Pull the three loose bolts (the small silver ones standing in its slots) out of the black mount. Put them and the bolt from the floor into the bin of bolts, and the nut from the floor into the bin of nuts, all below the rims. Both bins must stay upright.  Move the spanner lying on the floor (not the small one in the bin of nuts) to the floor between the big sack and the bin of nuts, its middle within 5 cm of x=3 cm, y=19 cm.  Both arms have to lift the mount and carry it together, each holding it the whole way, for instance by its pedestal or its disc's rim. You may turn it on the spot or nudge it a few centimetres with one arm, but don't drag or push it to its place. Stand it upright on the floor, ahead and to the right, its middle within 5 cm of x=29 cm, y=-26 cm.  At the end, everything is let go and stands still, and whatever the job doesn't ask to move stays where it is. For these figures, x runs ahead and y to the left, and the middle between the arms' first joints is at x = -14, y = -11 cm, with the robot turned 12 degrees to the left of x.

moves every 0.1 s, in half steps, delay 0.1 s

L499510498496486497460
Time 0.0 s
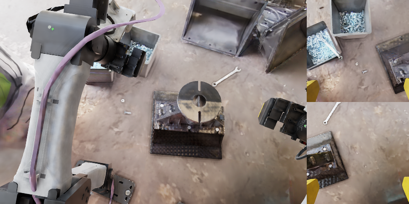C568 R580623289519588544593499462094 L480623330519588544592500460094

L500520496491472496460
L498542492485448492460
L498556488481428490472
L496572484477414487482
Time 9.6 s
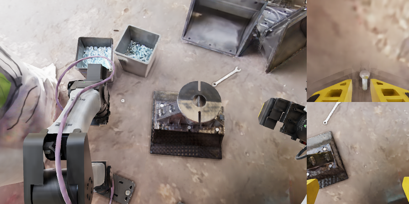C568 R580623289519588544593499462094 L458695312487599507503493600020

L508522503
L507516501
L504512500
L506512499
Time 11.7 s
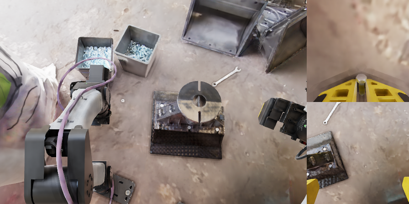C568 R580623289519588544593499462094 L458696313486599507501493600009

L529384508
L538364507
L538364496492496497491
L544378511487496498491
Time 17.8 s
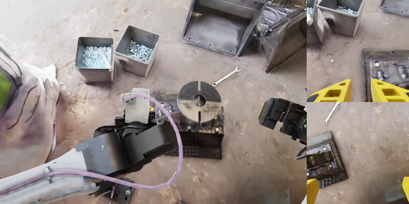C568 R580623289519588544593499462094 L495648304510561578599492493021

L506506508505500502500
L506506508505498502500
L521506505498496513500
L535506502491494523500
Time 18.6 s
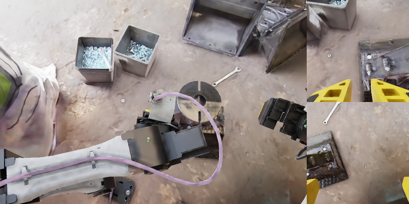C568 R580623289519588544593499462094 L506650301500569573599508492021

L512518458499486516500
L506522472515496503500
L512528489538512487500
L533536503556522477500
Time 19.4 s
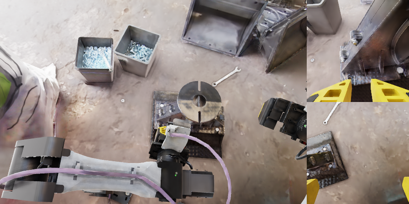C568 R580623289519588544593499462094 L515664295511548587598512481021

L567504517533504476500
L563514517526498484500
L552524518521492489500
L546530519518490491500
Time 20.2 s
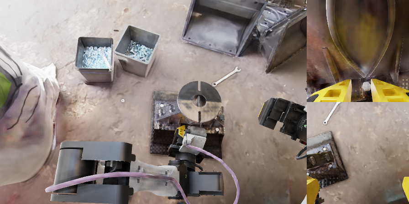C568 R580623289519588544593499462094 L530675299516528595598507481021

L508490507507496492500
L504492507505496497500
L501496506504496500500
L498498505504496500500
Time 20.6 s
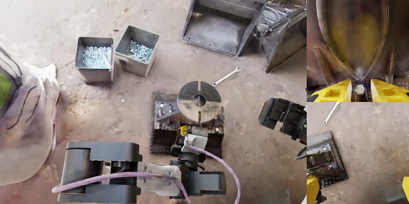C568 R580623289519588544593499462094 L532674300516526595598503482021

L500498504
hold
hold
hold
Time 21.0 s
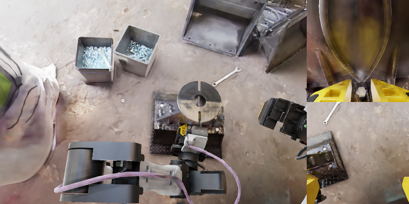C568 R580623289519588544593499462094 L532674300515524596599504484021

hold
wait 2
L498504501489500501500
L498508501478498500500
L498512501475500500500
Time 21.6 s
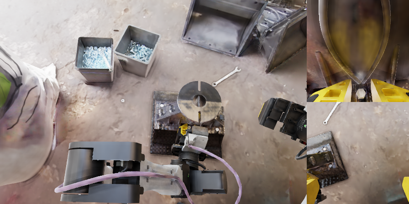C568 R580623289519588544593499462094 L532674301514525596599504485021

L495516496477502499500
L492522493482502500500
L495522494487502500500
L497518495490502498500
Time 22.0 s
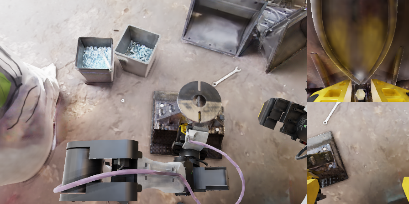C568 R580623289519588544593499462094 L532675301513531594599503485021

L497514495491502500500
L497514495491502500500
L495514496491502500500
L497512495493502499500
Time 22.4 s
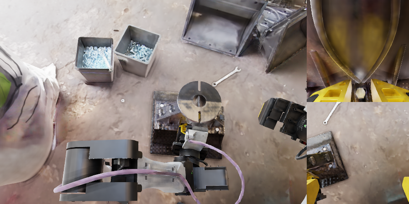C568 R580623289519588544593499462094 L532675301513532594599502485021

L497512495493502499500
L495512496494502501500
L496508497
L495506498
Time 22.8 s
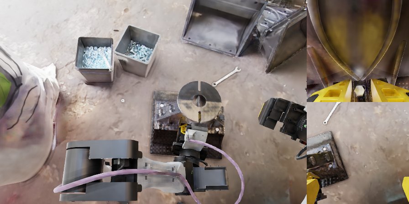C568 R580623289519588544593499462094 L532676301514534593599501485021

L495502498
L496502500
L496502500
hold
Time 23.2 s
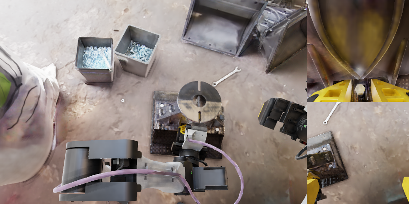C568 R580623289519588544593499462094 L532677301514535593599501485021

hold
hold
hold
L497502499501500502486
L497502499501500502486
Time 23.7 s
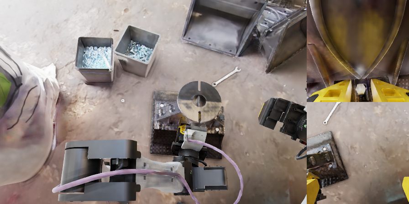C568 R580623289519588544593499462094 L532677301514535593599501485018

L500502500500500500493
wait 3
L502490499503500501500
L502478499504500500500
L502466499512500498500
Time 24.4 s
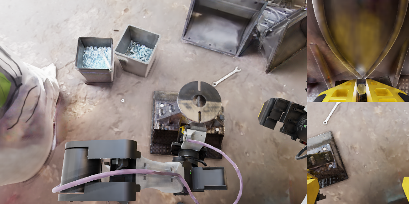C568 R580623289519588544593499462094 L531677301514535593599501485010

L500456500521500498500
L500446500528500497500
L500438500531498495500
L501440502529496494500
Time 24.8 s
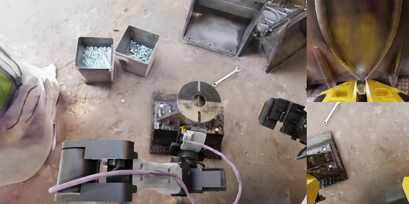C568 R580623289519588544593499462094 L531675300516532593598502483010

L502448504523494492500
L502460504517494493500
L501466502514496493500
L501468502512496494500
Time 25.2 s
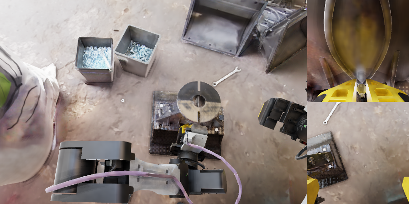C568 R580623289519588544593499462094 L531672300516527595598504483010

L501468502512496494500
L501472502511496494500
L503480501506498495500
L506490499
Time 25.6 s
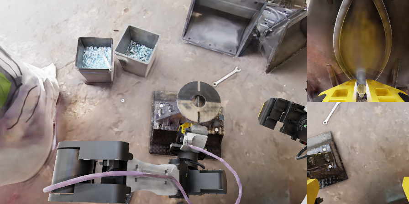C568 R580623289519588544593499462094 L530669301514522597599504485010

L506494499
L506498499
L506500499
L506500499
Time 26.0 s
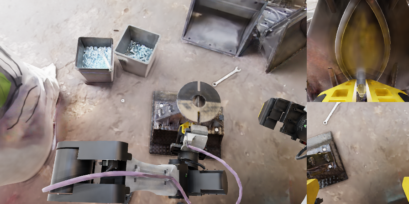C568 R580623289519588544593499462094 L531668301514520597599503485010

L504500500
hold
hold
hold
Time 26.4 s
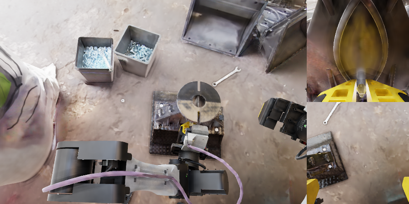C568 R580623289519588544593499462094 L531668301514520597599502485010

L483500489498500501490
L466498477496500500490
L453488475479498502491
L443480478461492507491
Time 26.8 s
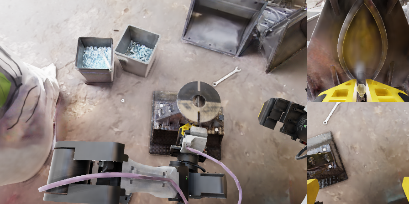C568 R580623289519588544593499462094 L530667298516522596599500484010

L426470480437488513491
L407470477419488522491
L382478478411488533491
L370484480408490544491
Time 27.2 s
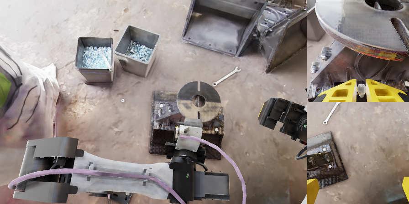C568 R580623289519588544593499462094 L524656295516547587599491487010

L376498488412496548491
L388504493420502549491
L407506529426508543491
L423504560429514537491
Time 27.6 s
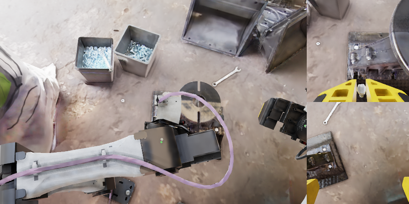C568 R580623289519588544593499462094 L509650299502577564600499497010

L446502600439524525491
L472506619447536514491
L492510631455542505491
L504506640463542499491
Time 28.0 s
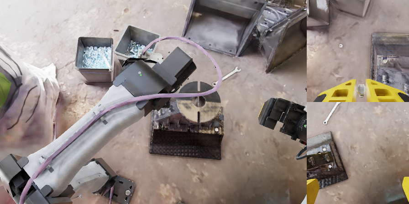C568 R580623289519588544593499462094 L496647319491591540599510499010

L511508650470538495491
L510512653474534493491
L504528642471530492491
L497542632468528494491
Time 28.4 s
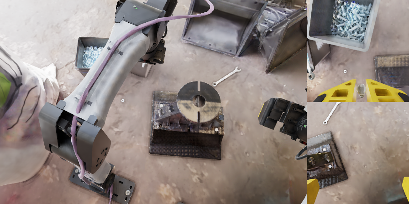C568 R580623289519588544593499462094 L496646347497595530599508485010

L494556605468524494491
L493566581470520495491
L490578550473514496491
L489584540478510496491
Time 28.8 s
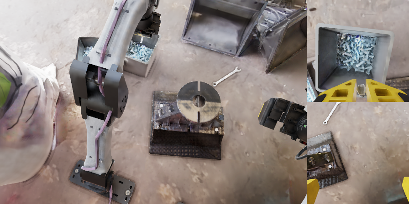C568 R580623289519588544593499462094 L494652369500597523597506476010

L488596529480508497491
L487606527484506495491
L490600519488504495491
L494594514490502494491
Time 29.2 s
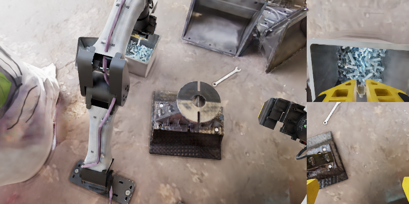C568 R580623289519588544593499462094 L492664374500599516596504472010

L498570510493500495491
L503548510495500494491
L503534505495500494514
L502532499493500495513
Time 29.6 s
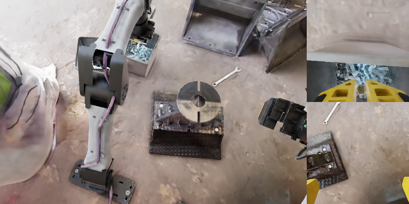C568 R580623289519588544593499462094 L491670375500599516596504471010

L500534496491498496510
L499534494489498497500
L499530494489498497500
L500522496492498497500
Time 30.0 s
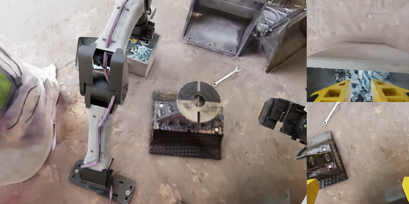C568 R580623289519588544593499462094 L491672376502599515596503471021

L500510496
hold
hold
hold
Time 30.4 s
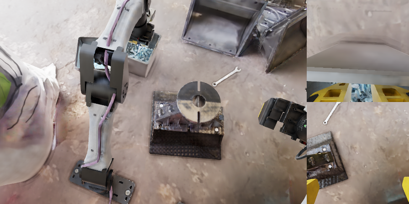C568 R580623289519588544593499462094 L491674375503599512596501471021

hold
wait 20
R490514512504510498460 L501472497
R483526524509520495460 L503448494
R485540535518538491470 L507436492502498486500
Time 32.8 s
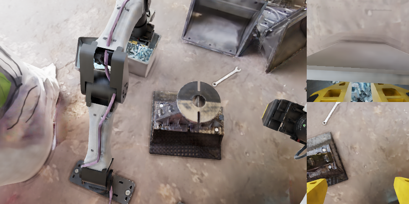C568 R579625290519588543592499461065 L491673375503599512596501471021

R497538542530556484489 L510442488502494470500
R518526543543572480494 L515446472498490445500
R534514543553582477500 L520432465500486426500
R544502540563586478500 L535416455505484410523
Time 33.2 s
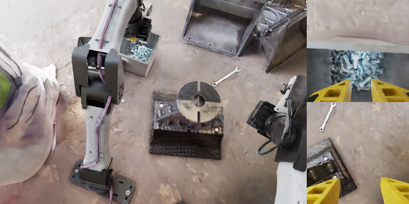C568 R575636294535582545580499441045 L490666371520597510596483478021

R548492536568586478500 L551410446511482400523
R545484526574582482500 L563418422509484396512
R544476520578580482500 L568422410507486393500
R537472510584574483500 L570428391507488393500
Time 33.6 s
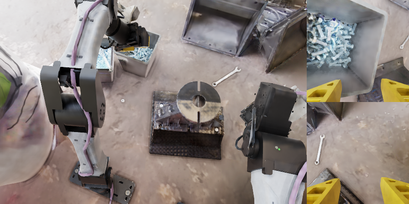C568 R578641298558566548555512418045 L494658355558580515581442491043

R531468504587572486500 L568430379508488394500
R525468496591566488500 L564432376507488397500
R522466491594564489500 L558426386509490401500
R515468481596560493500 L548426419511492413500
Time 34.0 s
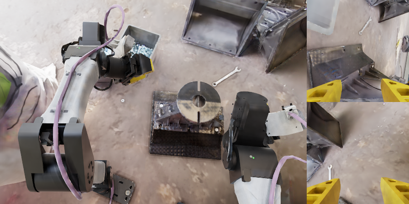C568 R579642298573548549535536413045 L501656333583551521552415502043

R508466476597556495500 L537428445510496425500
R498468470600550497500 L535426455511506440500
R490472464601546499500 L537428447510514450500
R479478459602538505500 L541426445512520458500
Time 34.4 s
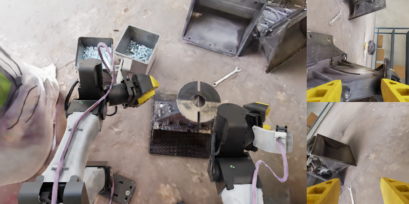C568 R578642296584527548518569429045 L506652320594521528520402507043

R471480457604532509500 L542430446511522460500
R451486462600516518500 L528442467512518471500
R434492469596502524500 L516450483513512482500
R416490483579482526500 L508458494516508492500
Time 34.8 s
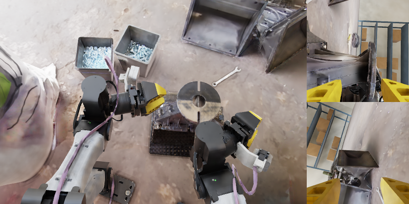C568 R570643292586510550510593465045 L512647313598505522504400507043

R411492494561470527500 L506470495513508495500
R416484503542466521500 L505480493512508498500
R424484506528466515500 L505482493512506498500
R439488505515472508500 L504486495511506499500
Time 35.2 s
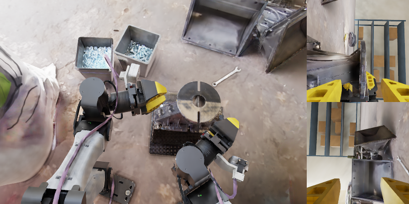C568 R554643293573502568503600494045 L512644313598502520501400505043

R451492505507476501500 L504490498506504499500
R471496504502484499500 L503494501
R485502501498492496500 L501496502
R494504501 L499496503
